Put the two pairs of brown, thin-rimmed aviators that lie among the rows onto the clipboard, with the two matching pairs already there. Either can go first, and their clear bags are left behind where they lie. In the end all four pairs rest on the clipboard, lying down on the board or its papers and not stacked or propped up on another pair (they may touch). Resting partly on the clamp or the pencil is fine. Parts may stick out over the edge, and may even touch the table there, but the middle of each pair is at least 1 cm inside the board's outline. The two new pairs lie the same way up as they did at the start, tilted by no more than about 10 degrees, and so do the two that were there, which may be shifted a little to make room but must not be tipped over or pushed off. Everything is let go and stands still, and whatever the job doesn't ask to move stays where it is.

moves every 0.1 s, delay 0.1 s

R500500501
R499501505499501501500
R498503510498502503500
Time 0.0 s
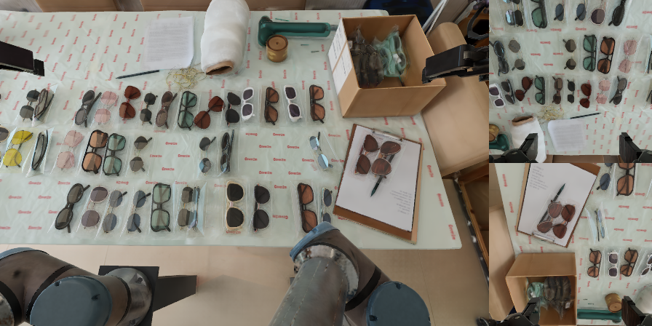C567 R585587320501587548400501501088 L407583323504586550400502505088

R497506518497503504500
R494508526495505506500
R491512535494506507500
R486516544492508508500
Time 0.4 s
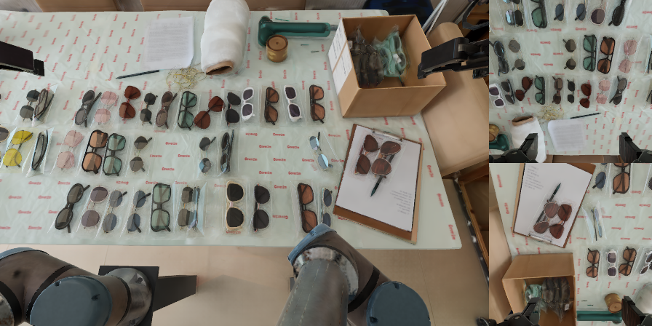C567 R584589324499589546400497504088 L407583323504586550400502505088

R480522553491509509500
R472528560489510509500
R463535567488511508500
R452542573488513507500
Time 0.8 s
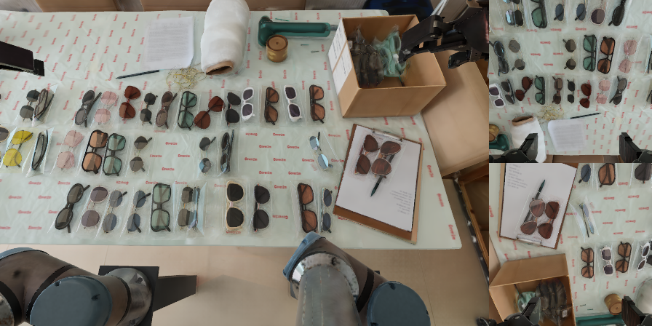C567 R579595337495592539401490512088 L407583323504586550400502505088

R440549577487514506500
R427557578487514505500
R414565577487515503500
R430553558491511502500
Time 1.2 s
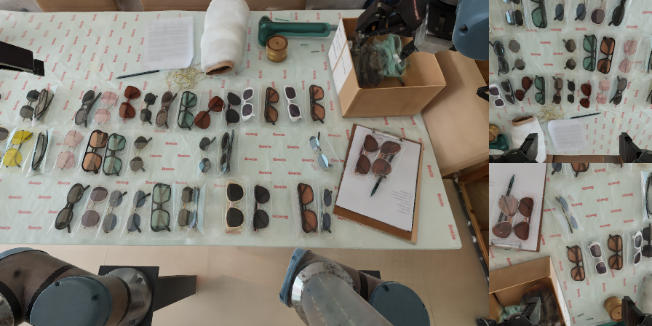C567 R565607356494596529404487524088 L407583323504586550400502505088

R421559554491512500500
R410565550492512499500
R395575548492513498500
R413561536494511498500
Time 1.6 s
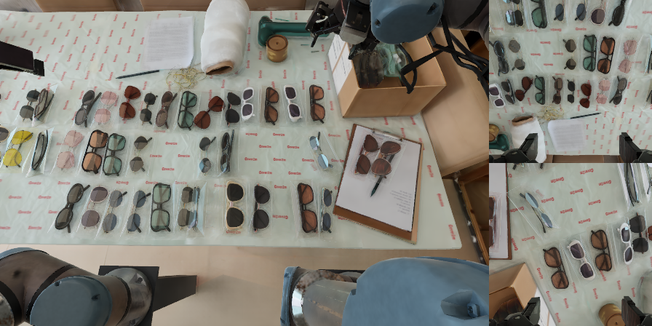C567 R545621369496598522407489535088 L407583323504586550400502505088

R404568531494511497500
R397573524495511497500
R417559517497509497500
R408566511497510497500
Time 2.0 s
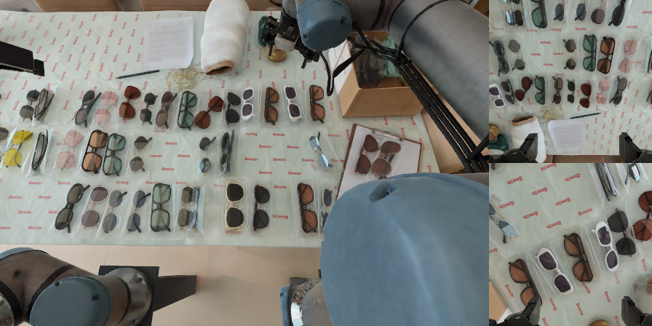C567 R522638377500599517410493544088 L407583323504586550400502505088

R402571505498510496500
R394578498498510495500
R415563497499508496500
R416563491500508496500
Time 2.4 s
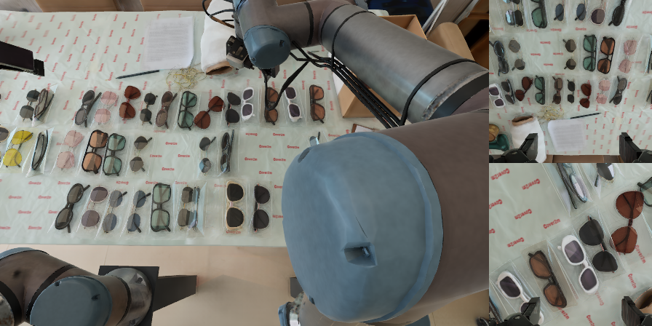C567 R499654378505599515414497551088 L407583323504586550400502505088

R420561487501508496500
R422561483501507496500
R428557482501507497500
R439549482501506497500
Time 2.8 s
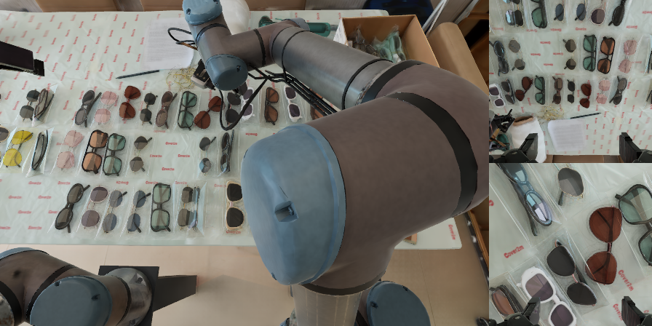C567 R483667376509599515417499555088 L407583323504586550400502505088

R455537486501504498500
R471524491501503499500
R483514495
R491508498
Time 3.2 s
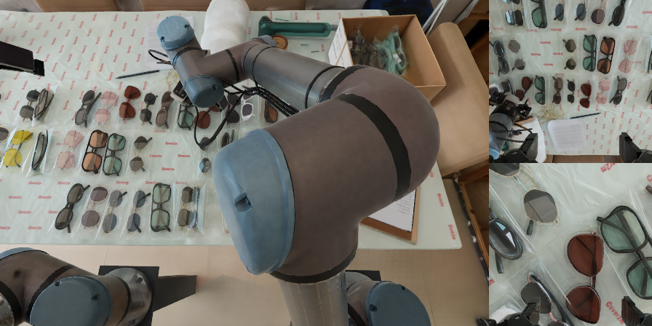C567 R470677372511598515419500559088 L407583323504586550400502505088

R496504499
R498502500
hold
hold
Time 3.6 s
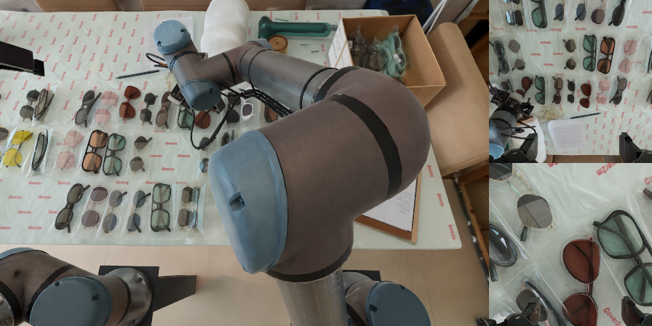C567 R469678372511598515419500559088 L407583323504586550400502505088

hold
hold
R498505498497500501474
R496510496495500503474
R495513495494500504474
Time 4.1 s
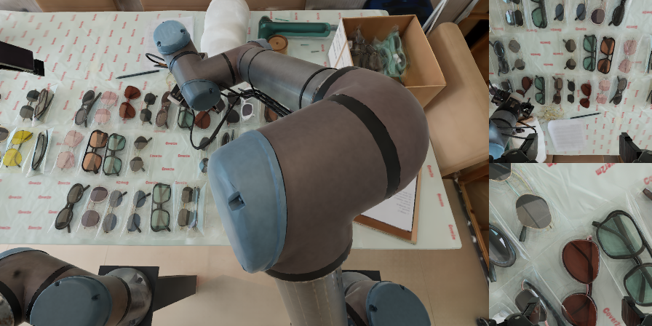C567 R469678372511598515419500559088 L407583323504586550400502505088

R496517495493501505490
R497520496492501506489
R498519498493501505500
R499521499494501504500
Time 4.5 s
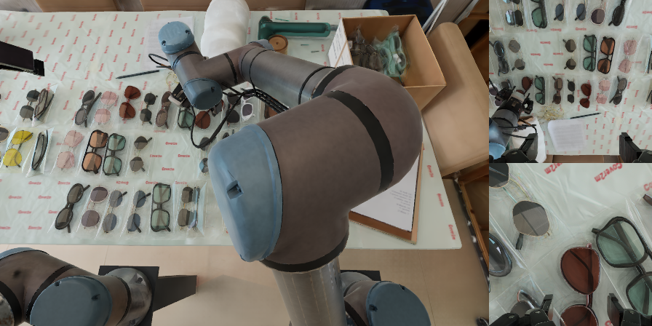C567 R468682371507599510420500560062 L407583323504586550400502505088

R500522500496501502500
R501522500
R501521501
R501518501
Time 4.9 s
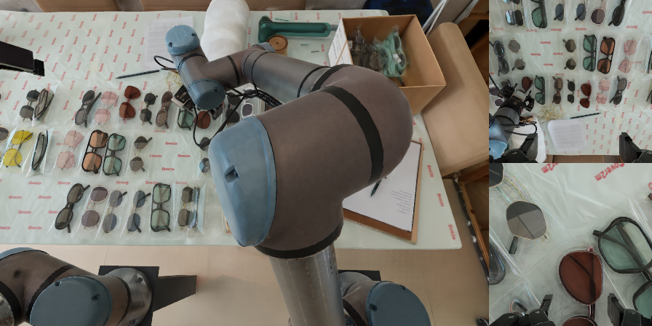C567 R467688371505600506420500560062 L407583323504586550400502505088

R501516500
R501513500
R501510500
R501506500
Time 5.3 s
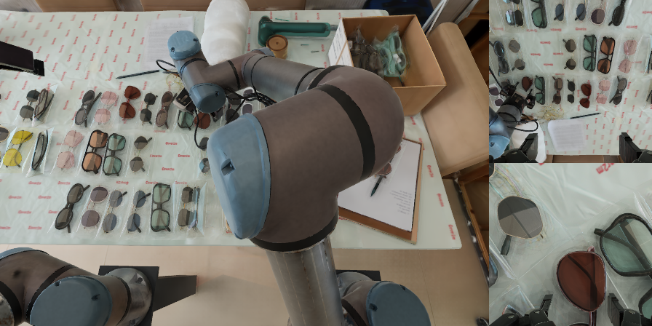C567 R467691371505600506420500560062 L407583323504586550400502505088

R501504499
R501502499500500500460
R501502499500500500460
R501501499500500500460
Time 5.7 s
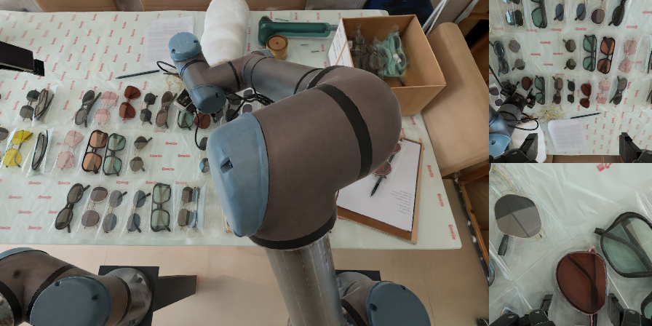C567 R468692371505600506420500560062 L407583323504586550400502505088

hold
R501501499500500500460
R501501499500500500460
R501501499499500500460
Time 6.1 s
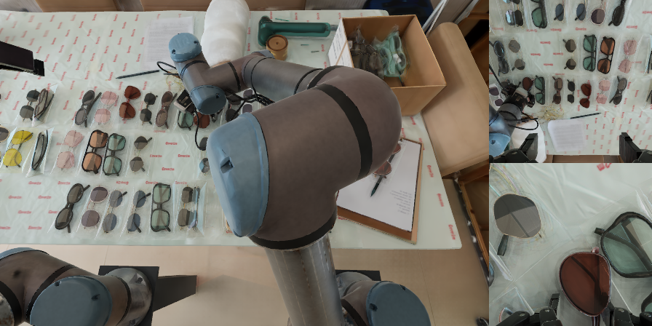C567 R467692371504600506420500560047 L407583323504586550400502505088

hold
hold
hold
hold
R501495499
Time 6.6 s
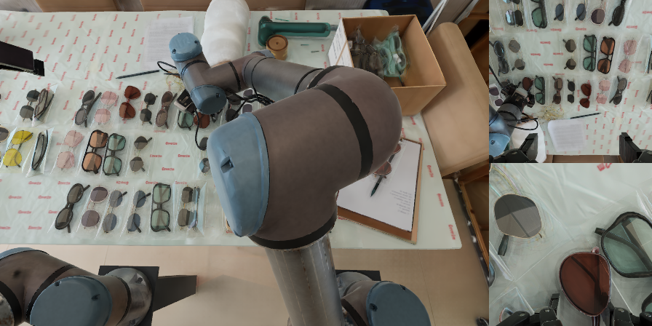C567 R468692371504600505420500561047 L407583323504586550400502505088

R501489500
R501487500
R500481500
R499476502
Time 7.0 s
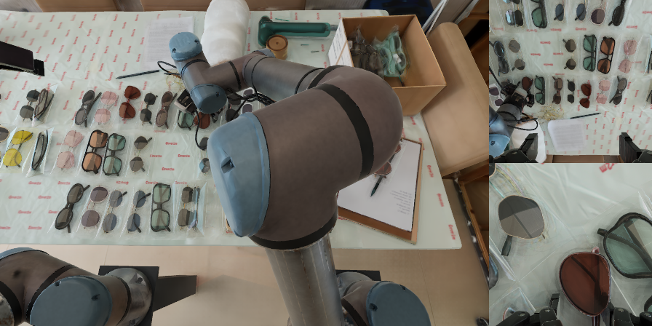C567 R468691371505600504420501561047 L407583323504586550400502505088

R499477501
R499476501
R499475501
R499475501
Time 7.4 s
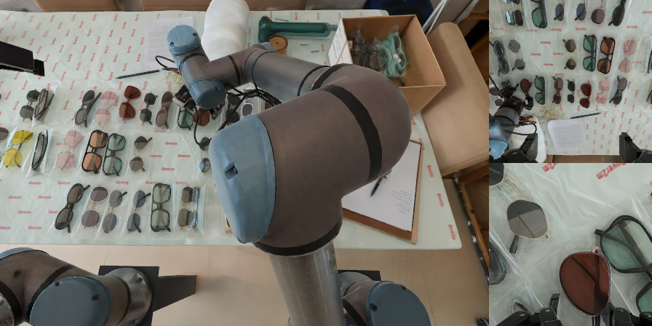C567 R468686371505600504420501561047 L407583323504586550400502505088

R499474501
R499473501
R499473501
R499478502
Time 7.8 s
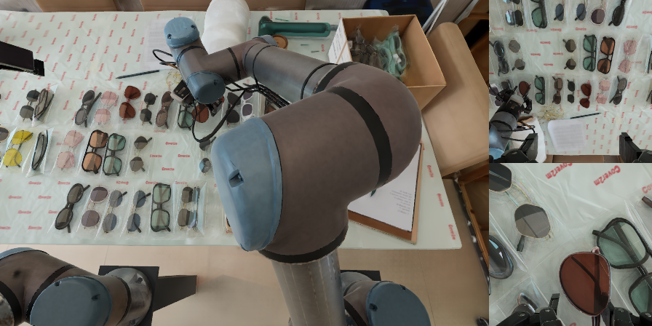C567 R468681371505600504420501561047 L407583323504586550400502505088

R499484502
R499489501
R499493501
R499494501
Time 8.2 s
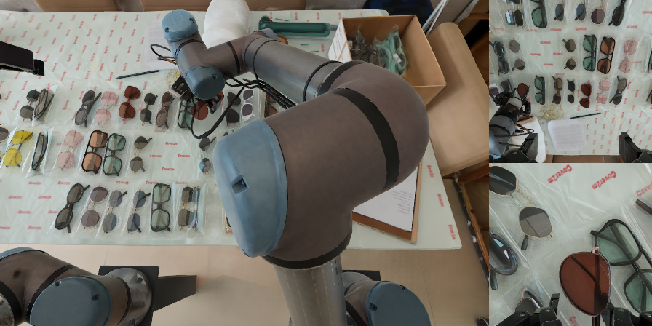C567 R468678371505600504420501561047 L407583323504586550400502505088

R499495501
R499497501
hold
hold
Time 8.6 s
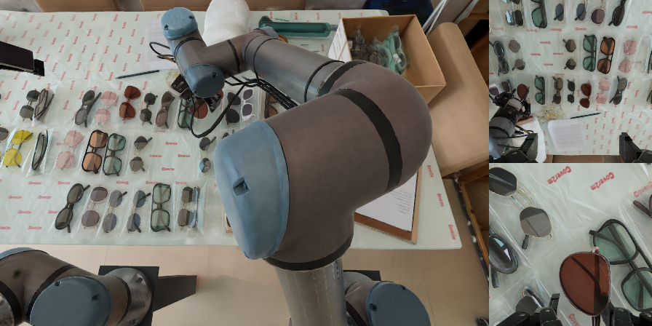C567 R468677371505600505420501561047 L407583323504586550400502505088

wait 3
R508499500500501500490
R529493502500506500490
R561485503500514500490
R600475501500523500490
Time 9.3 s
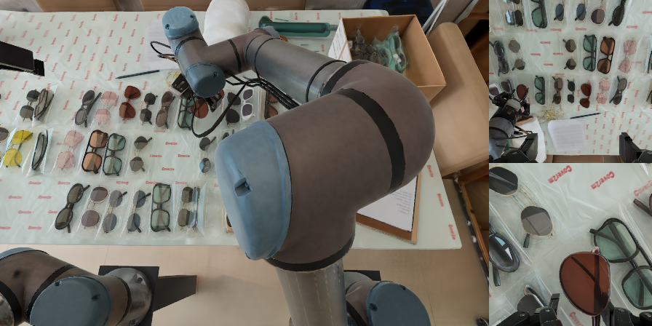C567 R471676372505600505422500562047 L407583323504586550400502505088

R637467493500532500490
R617473492500528500490
R638471478500534500490
R603480480500526500490
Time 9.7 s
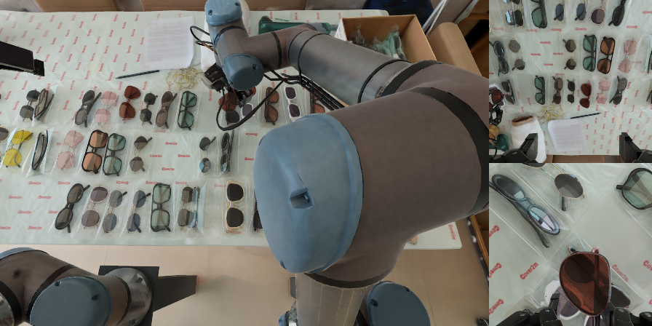C567 R500668371505600504439500579047 L407583323504586550400502505088

R627478462500533500490
R596484468500525500490
R620484446500534500490
R591489455500527500490
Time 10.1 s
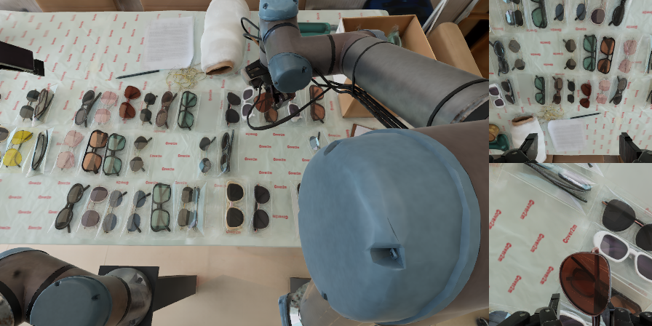C567 R527663363506600503459500591047 L407583323504586550400502505088

R611491432500536500490
R584495445500528500490
R598499420500537500490
R602506399500543500490
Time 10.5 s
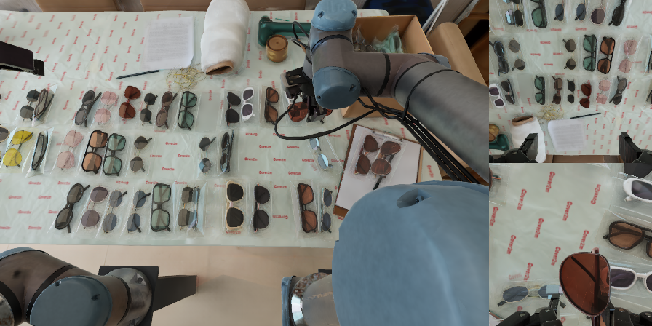C567 R548661350506600501481500598047 L407583323504586550400502505088

R581507413500536500490
R577515398500541500490
R566524390500544500490
R548522411500535500490
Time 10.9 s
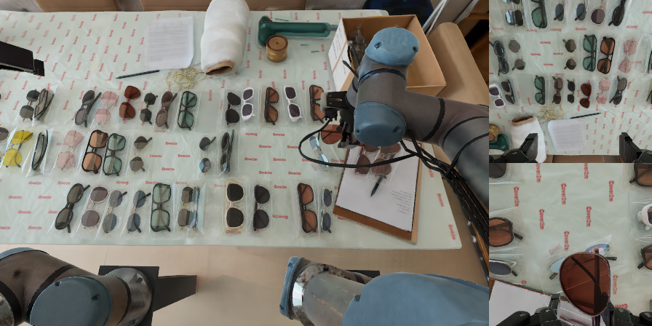C567 R570662328506600499514500599047 L407583323504586550400502505088

R540528407499537500490
R529533410499536500490
R522536413499536500490
R514535423500532500490
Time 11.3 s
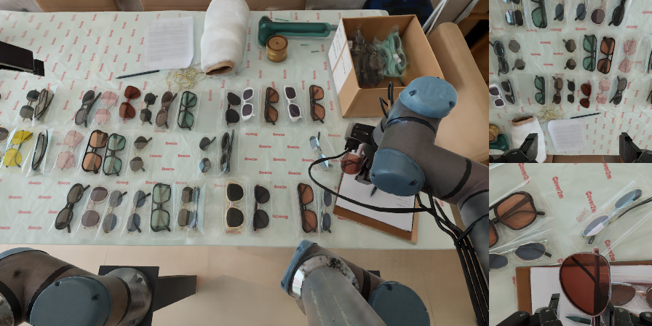C567 R580668305506600497544500590047 L407583323504586550400502505088

R508529442500525500490
R504521462500517500490
R501513478500510500490
R500508488500505500490
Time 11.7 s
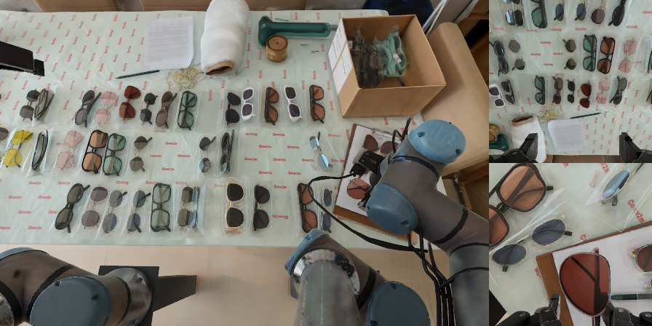C567 R583676289505600496564500577047 L407583323504586550400502505088

R500504494
R500502497
R500501498
hold
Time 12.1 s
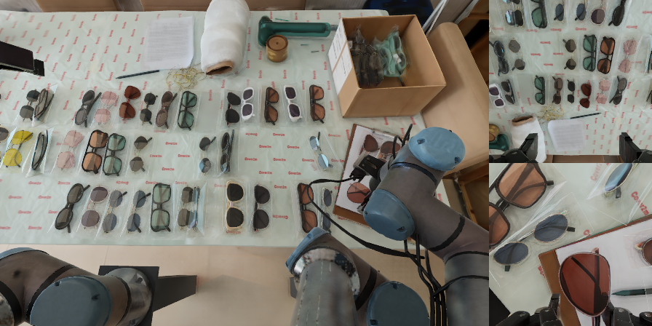C567 R583676288505600496565500576047 L407583323504586550400502505088

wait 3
R501506502
R502512503
R502517503
R501521503
R501523502
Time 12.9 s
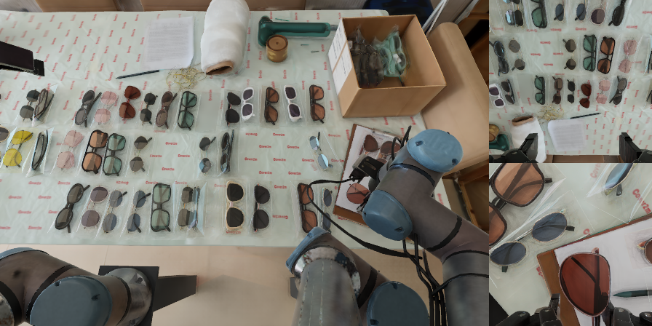C567 R583679288505600496565500576047 L407583323504586550400502505088

R500524501
R500518501
R500517500
R500517500
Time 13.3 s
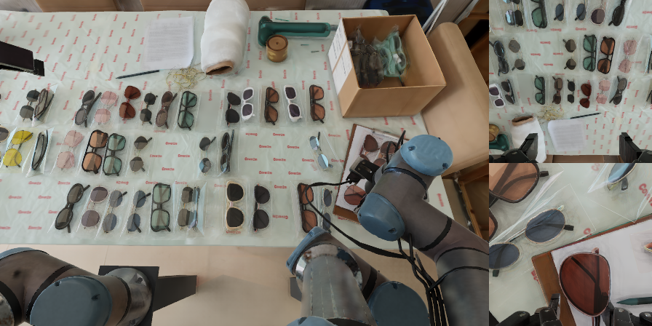C567 R584684289505600496565500576047 L407583323504586550400502505088

R500515500
R500514500
R500511500
R500508500
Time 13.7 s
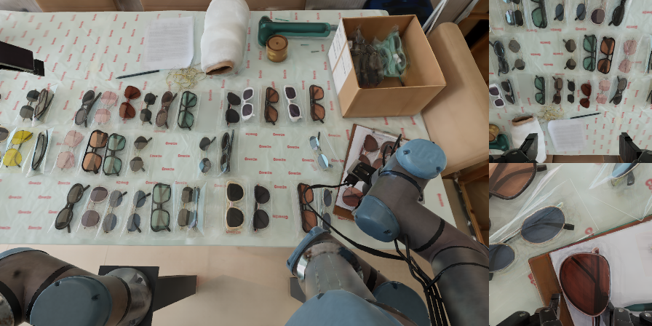C567 R583688288505600496565500576047 L407583323504586550400502505088

R500505500500500500515
R500503501500500500515
R500502501500500500515
R500501501500500500515
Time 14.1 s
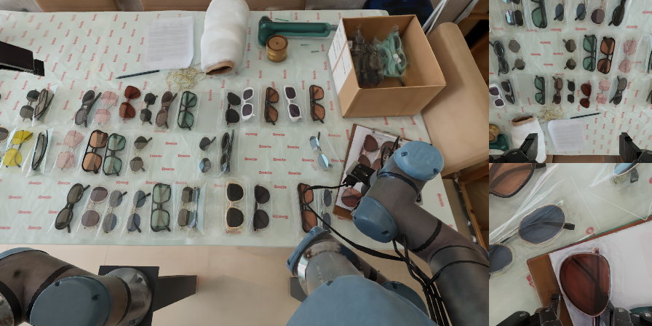C567 R583689288505600496565500576050 L407583323504586550400502505088

R500501500500500500512
hold
hold
hold
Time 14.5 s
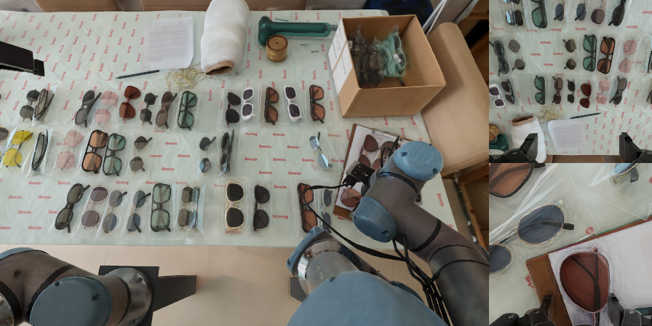C567 R583689288505600496565500576062 L407583323504586550400502505088

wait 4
R500493500
R500487500
R500482501
R501479501
R501477501
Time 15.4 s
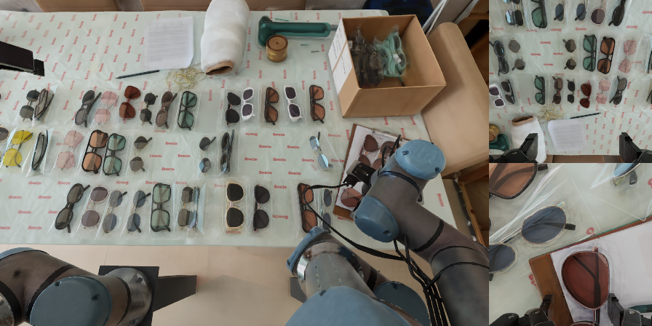C567 R583687288505600496565500576062 L407583323504586550400502505088

R501477501
R501476501
R501475501
R501476501
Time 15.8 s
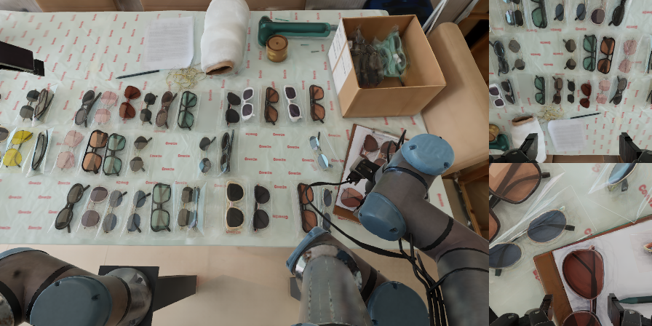C567 R583681288505600496565500576062 L407583323504586550400502505088

R500481501
R500487501
R500492501
R500496501
